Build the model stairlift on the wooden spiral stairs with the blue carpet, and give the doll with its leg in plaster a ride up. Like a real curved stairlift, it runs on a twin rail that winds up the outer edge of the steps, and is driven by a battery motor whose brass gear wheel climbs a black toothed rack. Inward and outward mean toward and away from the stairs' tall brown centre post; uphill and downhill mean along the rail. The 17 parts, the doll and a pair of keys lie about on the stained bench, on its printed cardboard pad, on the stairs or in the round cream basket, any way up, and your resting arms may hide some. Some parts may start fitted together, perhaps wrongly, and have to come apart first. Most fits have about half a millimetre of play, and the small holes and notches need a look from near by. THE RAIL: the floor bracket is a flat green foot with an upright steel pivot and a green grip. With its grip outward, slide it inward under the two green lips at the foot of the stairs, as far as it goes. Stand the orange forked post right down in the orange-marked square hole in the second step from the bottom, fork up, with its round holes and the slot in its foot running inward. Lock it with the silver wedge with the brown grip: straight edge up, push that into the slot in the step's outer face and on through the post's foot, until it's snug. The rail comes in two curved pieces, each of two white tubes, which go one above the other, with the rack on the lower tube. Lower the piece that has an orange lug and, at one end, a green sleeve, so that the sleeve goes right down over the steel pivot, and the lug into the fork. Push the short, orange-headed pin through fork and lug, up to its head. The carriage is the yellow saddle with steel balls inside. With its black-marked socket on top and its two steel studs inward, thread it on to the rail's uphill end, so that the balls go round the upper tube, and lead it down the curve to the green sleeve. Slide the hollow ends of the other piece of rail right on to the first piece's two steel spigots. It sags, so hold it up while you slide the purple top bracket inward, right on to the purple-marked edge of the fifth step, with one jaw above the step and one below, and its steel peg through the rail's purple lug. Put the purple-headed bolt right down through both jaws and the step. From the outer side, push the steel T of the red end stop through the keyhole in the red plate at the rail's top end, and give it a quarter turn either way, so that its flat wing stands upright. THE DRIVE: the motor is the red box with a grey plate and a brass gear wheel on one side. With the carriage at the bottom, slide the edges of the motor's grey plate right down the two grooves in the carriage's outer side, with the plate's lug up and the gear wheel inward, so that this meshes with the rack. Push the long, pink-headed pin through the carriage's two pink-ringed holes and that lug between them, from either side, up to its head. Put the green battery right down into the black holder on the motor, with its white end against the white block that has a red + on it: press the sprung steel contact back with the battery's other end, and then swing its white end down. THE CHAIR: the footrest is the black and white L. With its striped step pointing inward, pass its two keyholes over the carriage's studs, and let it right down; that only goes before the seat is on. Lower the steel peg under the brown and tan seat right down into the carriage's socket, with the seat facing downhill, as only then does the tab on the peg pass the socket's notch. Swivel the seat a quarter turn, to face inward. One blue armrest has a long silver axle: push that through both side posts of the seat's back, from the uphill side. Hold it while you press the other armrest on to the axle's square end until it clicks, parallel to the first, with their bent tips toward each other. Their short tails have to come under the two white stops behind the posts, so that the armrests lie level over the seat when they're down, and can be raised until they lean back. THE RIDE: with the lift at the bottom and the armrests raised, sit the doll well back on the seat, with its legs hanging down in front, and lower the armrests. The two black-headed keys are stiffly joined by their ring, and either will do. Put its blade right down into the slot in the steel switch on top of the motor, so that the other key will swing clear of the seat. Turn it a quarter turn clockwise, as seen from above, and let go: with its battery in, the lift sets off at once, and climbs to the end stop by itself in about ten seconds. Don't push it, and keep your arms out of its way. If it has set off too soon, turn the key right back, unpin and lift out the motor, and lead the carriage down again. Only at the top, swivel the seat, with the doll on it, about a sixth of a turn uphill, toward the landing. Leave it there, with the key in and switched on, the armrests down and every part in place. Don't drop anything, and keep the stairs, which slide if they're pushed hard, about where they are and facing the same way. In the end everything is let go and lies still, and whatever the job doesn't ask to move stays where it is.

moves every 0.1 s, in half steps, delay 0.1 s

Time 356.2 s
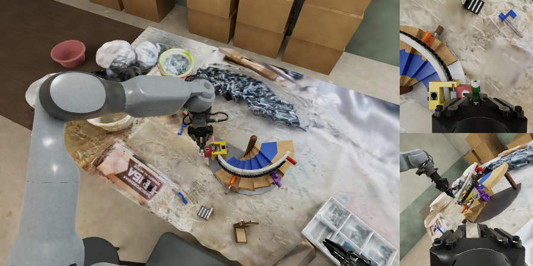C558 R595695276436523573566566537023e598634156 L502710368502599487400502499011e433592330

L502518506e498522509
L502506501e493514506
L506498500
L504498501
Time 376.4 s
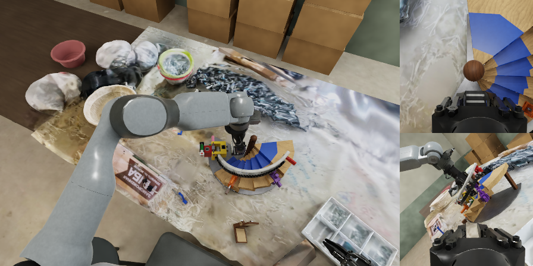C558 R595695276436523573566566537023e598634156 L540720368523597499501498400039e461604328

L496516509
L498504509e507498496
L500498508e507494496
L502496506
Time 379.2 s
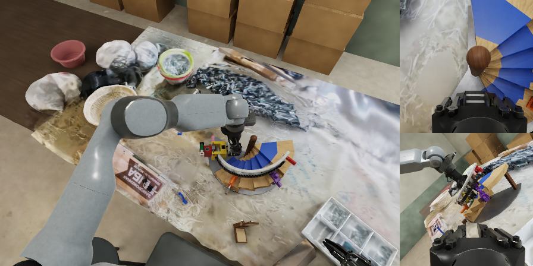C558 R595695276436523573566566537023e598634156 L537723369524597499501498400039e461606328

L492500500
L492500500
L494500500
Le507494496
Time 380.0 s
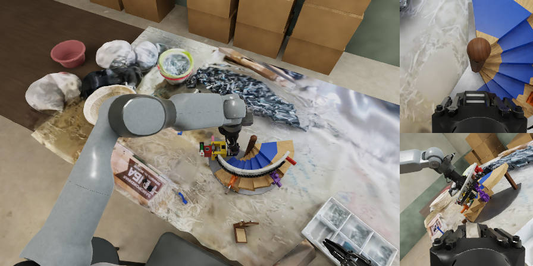C558 R595695276436523573566566537023e598634156 L535723369524597499501498400039e460604328

hold
L502504499
L500508500
L500512500
L500510500
L501508502
L501510502
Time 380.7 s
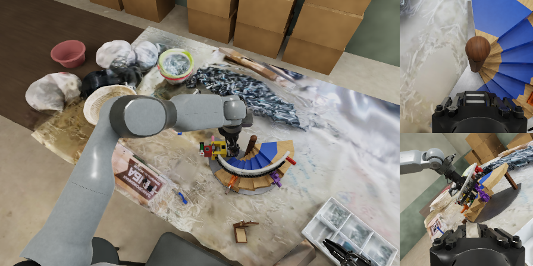C558 R595695276436523573566566537023e598634156 L535725369524597499501498400039e460605328

L500512500
L500508500
L500504500
hold
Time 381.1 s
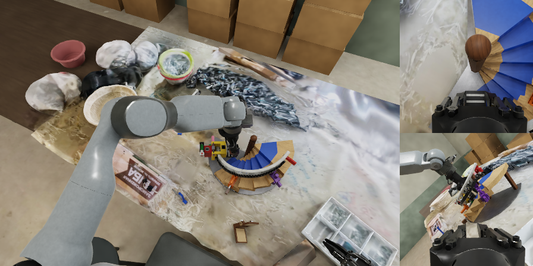C558 R595695276436523573566566537023e598634156 L535726369524597499501498400039e461606328

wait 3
R500500500500500500508 L500502500498500499514
R500500500500500500508 L500502500498500499514
R500500500500500500506 L499502502500500500512
hold
hold
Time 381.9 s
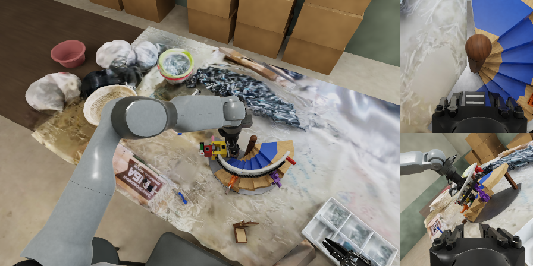C558 R595695276436523573566566537031e598634156 L535726369524597498501497400051e460606328

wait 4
R491502505504496491500 L496480499
R484504509507492481500 L491460498
R468504517515484465500 L482438501498498499500
R457508525522478452500 L475428501495498497500
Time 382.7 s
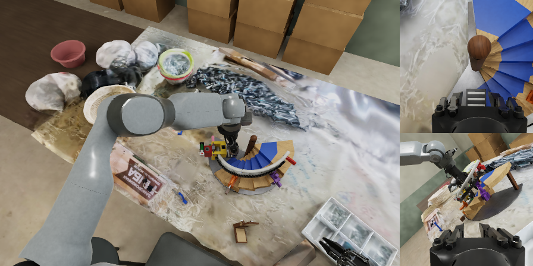C558 R593696277435528571571557542031e598634156 L533722370524597498501498400051e458602328

R446506530527474447500 L452428507491494490500
R444508530527472442500 L432434511485490485500
R442508531531470441500 L408444512479484483500
R442506531532468443500 L401448509476482482500e399462497
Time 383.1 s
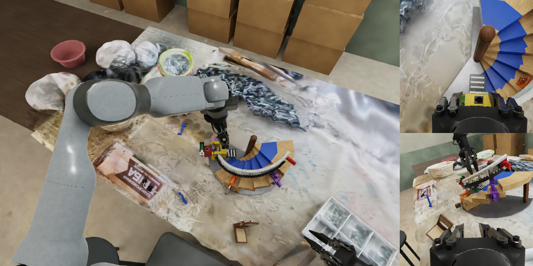C558 R582700283438543565575510565031e598634156 L520707372533594490507487401051e441593329

R442510529532466443500 L391460510476478480500e398470493
R442508529532466445500 L386470509476478482500
R443510526533464447500 L383482504474476482500
R443510526535462447500 L387484503476476482500
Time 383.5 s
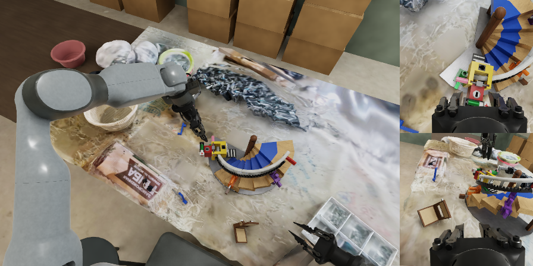C558 R572704289443553562553466578031e599633158 L497701373548586481520468407051e420590328

R444512524535458448500 L386488501476474482500e406502483
R443514520536456450500 L387488499476474482500e413504479
R449514517536454452500 L384492500479474485500
R448514515537452454500 L384494500479472483500
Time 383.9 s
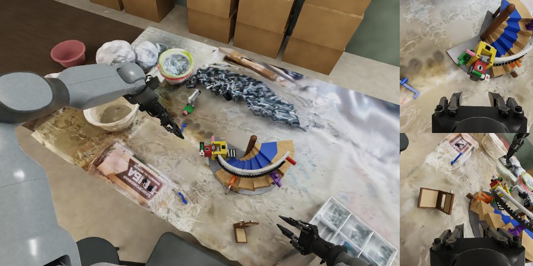C558 R563707293445558560509432573031e602631163 L474700373561576478531451419051e400592324

R454514513535448455500 L387492497481472483500
R453512509534446457500 L384494500481472483500
R459510510534444459500 L402492499483476484500
R464510506534442459500 L413496502487478489500e453512474
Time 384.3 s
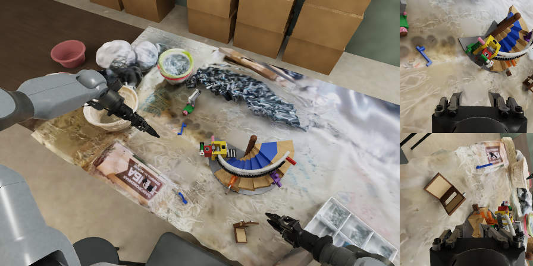C558 R556709296443561555461421546031e606627172 L451699372574565480538436434051e384597318

R470508504532440460500 L442494502492484492500e477500484
R473502506530438460500 L461494503496490495500
R478498504526436461500 L484496501
R480494502525434462500 L494496502
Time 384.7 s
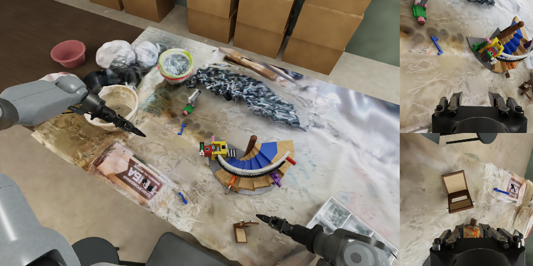C558 R552710297439566544430429509031e609623182 L443699372577561483541432439051e379598316

R484492502525434464500 L501496502
R485490500523432464500 L502496501e517488508
R490490501521432463500e499432584 L502496499e521484509
R488486501521432463500e492418588
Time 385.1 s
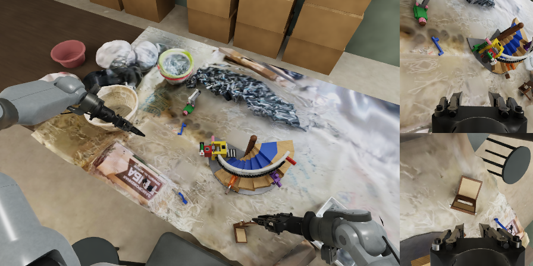C558 R549708297441577525423454456031e610615197 L443698372578561484541432439051e380597316

R493490496518432462500
R493492496517432464500 L504496499
R493496496515430465500 L504496499
R494496493512430463500e463422581 L504498499
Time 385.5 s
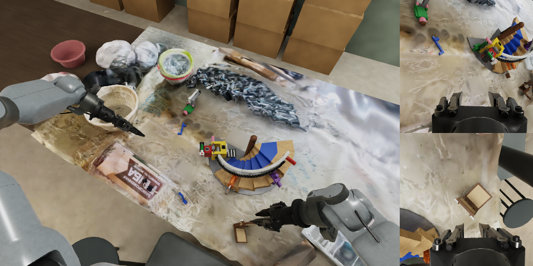C558 R547707297454588509446480418031e607601212 L442698372577561484541432439051e382596316

R494498493512432463500e456422579 L502498499e514492506
R493502491512432463500 Le516490506
R492508492508440469500
R492510494507448473500
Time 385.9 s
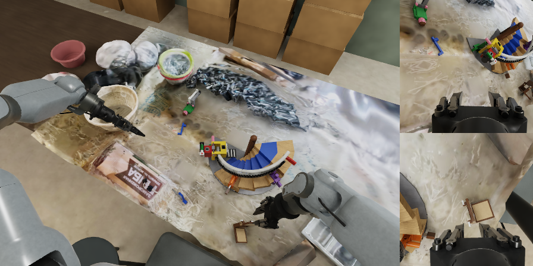C558 R546707297472596502481496402031e601591224 L443698372578561484541432439051e383595317

R493508498505464482500
R493504496503476489500
R498502499500488494500
hold
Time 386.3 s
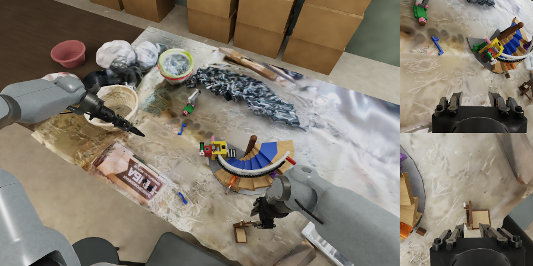C558 R545708296484599499504500400031e596586231 L443698372578561484541432439051e383595317

hold
hold
hold
R496514501
R494530500
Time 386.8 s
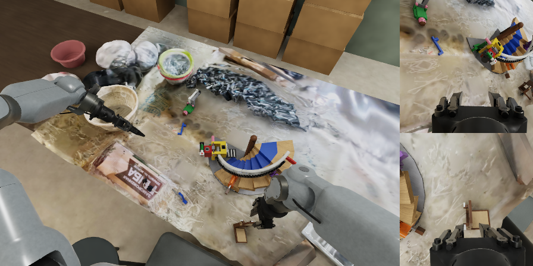C558 R544708296484599499504500400031e595586232 L443698372578561484541432439051e383595317

R493546496
R494552493
R496544493
R496534495
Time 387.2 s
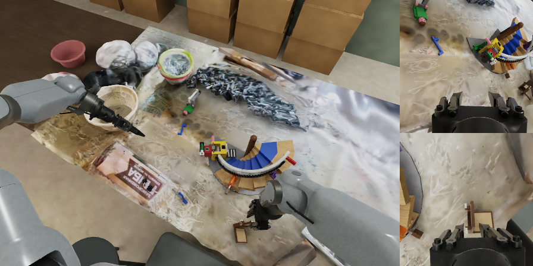C558 R543717296484599499505500400031e595589236 L443698372578561484541432439051e383595317

R499520496
R501510496
R503504497
R502502499
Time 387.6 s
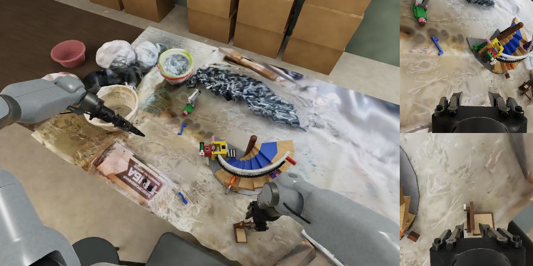C558 R542719296484599499505500400031e595590238 L443698372578561484541432439051e383595317

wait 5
R501502498502500499469
R501502498502500499469
R501500498500500500479
R500498500500500500495
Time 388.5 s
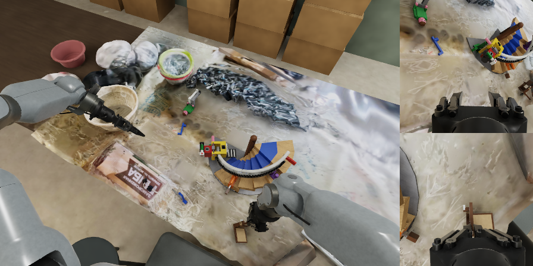C558 R542719296484599500505500400006e596590237 L443698372578561484541432439051e383595317

R500498500500500500495
R500498500500500500495
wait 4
R500482500
R500462500
R497448505
R496442507502502501495
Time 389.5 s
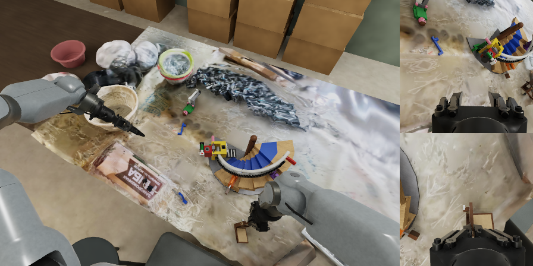C558 R543714296484599499504499400006e595588235 L443698372578561484541432439051e383595317

R494456516502514506495
R490470524502524508495
R486480537502540514495
R476480548501552518495
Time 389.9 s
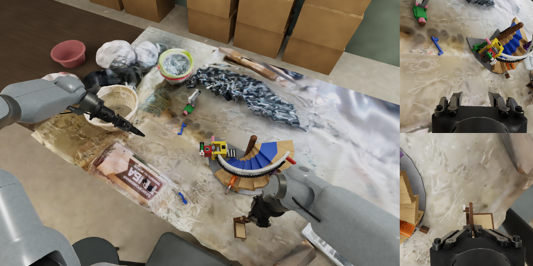C558 R541707298480598501491500400006e596587232 L443698372578561484541432439051e383595317

R476480555500562521495
R474478555500564523495e511512488
R475478557500564523495e504502493
R480478555497564519495
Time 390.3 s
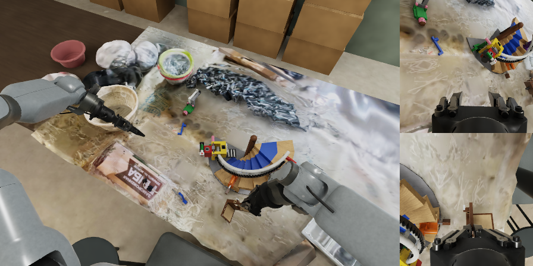C558 R535702310467593515444493417006e599591229 L443698372578561484541432439051e383595317

R478476554495564518495
R474474555493564521495e495496505
R472472554491564521495e482474516
R480472555490564515495
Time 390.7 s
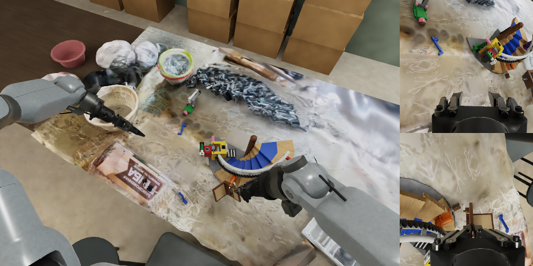C558 R531697320463589527414478454006e599590230 L443698372578561484541432439051e383595317

R480468555486562516495
R476466555484560517495e456452535
R481466559482560516495e444444543
R489470557477560513495
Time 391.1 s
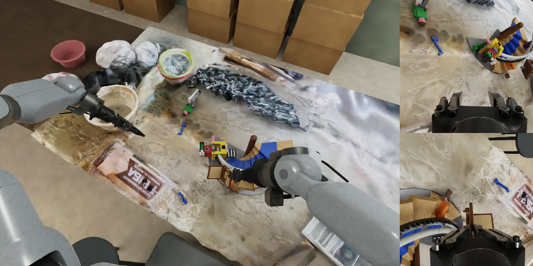C558 R526692329464588532407464494006e593585235 L443698372578561484541432439051e383595317

R496476559473560514495
R498482561468560513495
R503490562464558512495
R505494561464556512495
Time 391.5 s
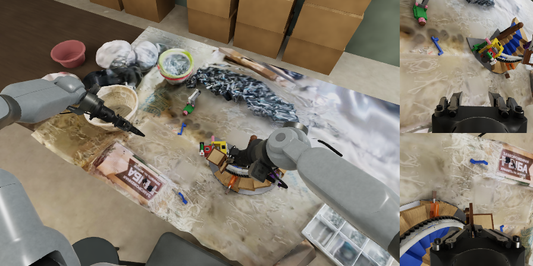C558 R524687340467591525423458549006e582578247 L443698372578561484541432439051e383595317

R509500560462556513495e469530567
R509502556458556514495e480550568
R503500555458556520495
R504500557460556520495
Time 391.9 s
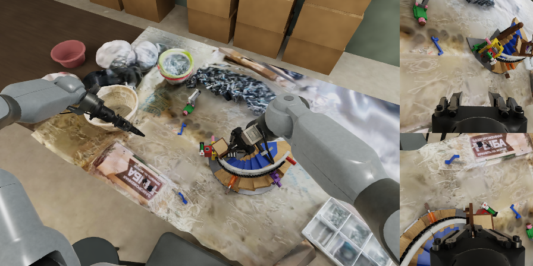C558 R525685350464593511456473586006e575584259 L443698372578561484541432439051e383595317

R507502554461554517495
R503502549461550517495e480576560
R503504541469540515495e484572548
R497506534477532515495
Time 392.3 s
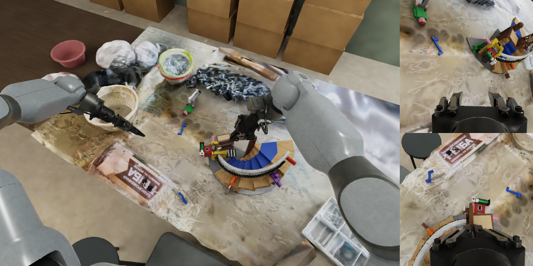C558 R527685358457590501488493599006e570594269 L443698372578561484541432439051e383595317

R500520521486520508495
R499534513493512504495
R499540502497506503495
R500538500
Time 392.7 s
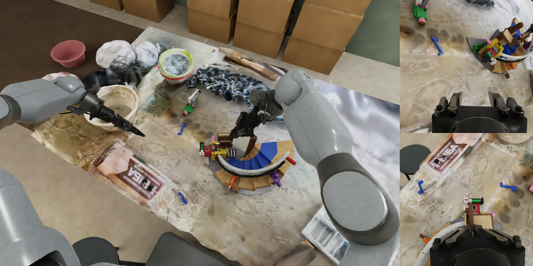C558 R527689363452588500502501600006e568602274 L443698372578561484541432439051e383595317

R501524498
R503510497
R502502499
hold
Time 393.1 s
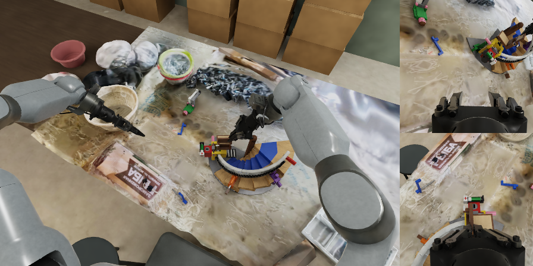C558 R527692362452587500502502600006e569604275 L443698372578561484541432439051e383595317

hold
R501502498
R501502498
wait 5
R502504499
R499508498
R499506498
R499504496
hold
hold
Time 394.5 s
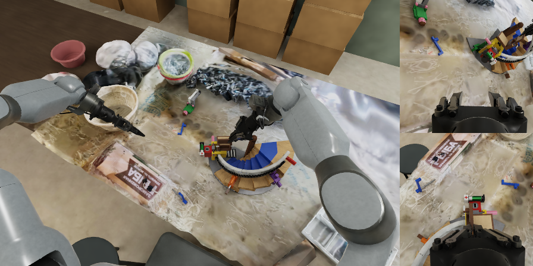C558 R527693362452588500502502600006e569604274 L443698372578561484541432439051e383595317

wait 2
R501502502
R501504502
R500508500
R498508499
R498508499
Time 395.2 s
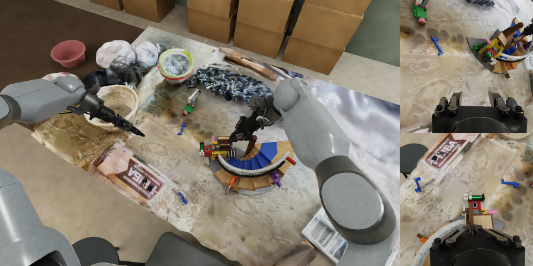C558 R527694362452588500503502600006e569605274 L443698372578561484541432439051e383595317

R500508500e501516504
R500506500e503514503
hold
hold
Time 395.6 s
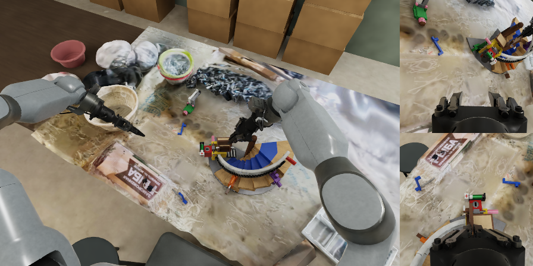C558 R527695362452588500502502600006e570606274 L443698372578561484541432439051e383595317

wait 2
R500504500
R500508500
R500508500
R500508500
R500510500
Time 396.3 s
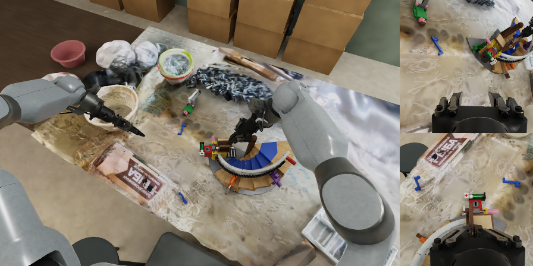C558 R527696362452588500502502600006e570607274 L443698372578561484541432439051e383595317

R500510500
R500510500e503516503
R502512499e503518503
R500510500
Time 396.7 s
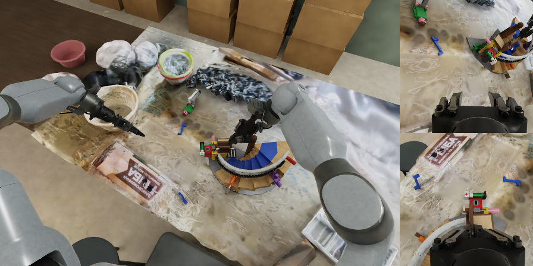C558 R527698362452588499502502600006e570608275 L443698372578561484541432439051e383595317

R501504502
hold
hold
hold
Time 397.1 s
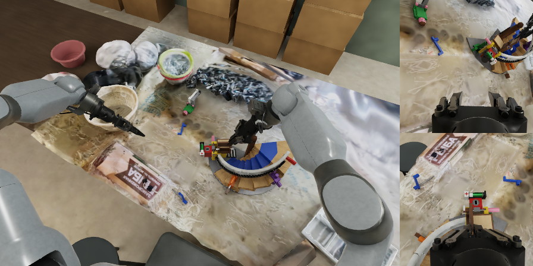C558 R527698362451587499502502600006e571609274 L443698372578561484541432439051e383595317

R498502499500512500495
R496500499500524500495
R495500495501536502495
R493500496502544501495
R492500494502546501495
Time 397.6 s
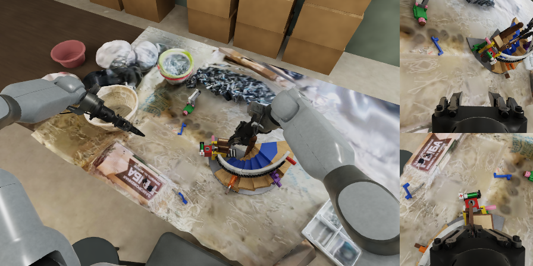C558 R526699362452587509523502597006e576606270 L443698372578561484541432439051e383595317

R492500494502546499495e548494455
R490500494502546499495e541498461
R490500494502546501495
R491500496502544501495
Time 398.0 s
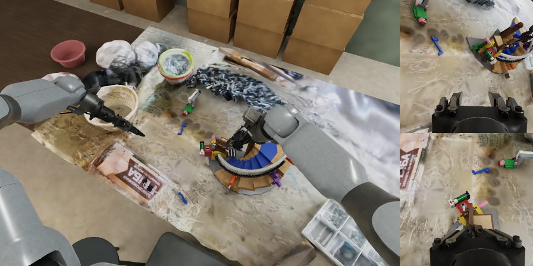C558 R524699362458587526555501583006e584603262 L443698372578561484541432439051e383595317

R491500496502544501495e512490482
R489500499502546499495e502484491
R491502498501546498495
R489502499502544499495
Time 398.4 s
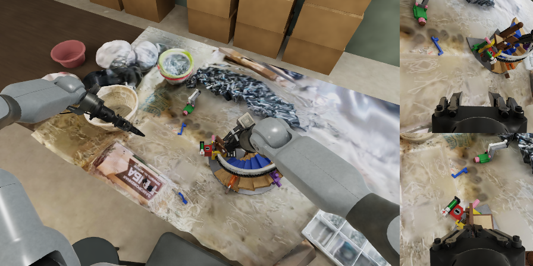C558 R521699362471586541583501556006e586602259 L443698372578561484541432439051e383595317

R490502501500544500495e480478512
R490500503500546500495e464462521
R490500503501544498495
R490500503501544498495
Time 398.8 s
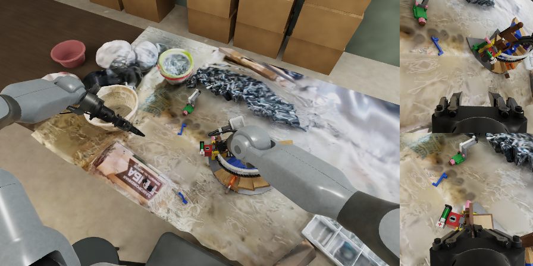C558 R519699364486586549597502524006e582600262 L443698372578561484541432439051e383595317

R490502503501544498495e461490532
R490500503499532498495e468498528
R492500502499520498495
R497500503500512500495
